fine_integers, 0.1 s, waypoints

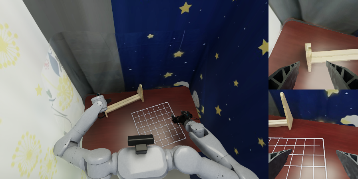R 356 -309 194, 80 20 -57, 24 -97 0, 78. L 465 247 215, 48 11 -87, 30 -95 4, 45. Camera -111 34 1286, 54 -3 -84, -7 -100 -1
35575,-30890,19355,-26682,-3317,-13941,7840,46537,24657,21545,-29641,-4765,-7950,4545

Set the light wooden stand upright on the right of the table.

35575,-30890,19355,-26682,-3317,-13941,7840,47469,25667,22288,-29339,-5478,-6751,4507
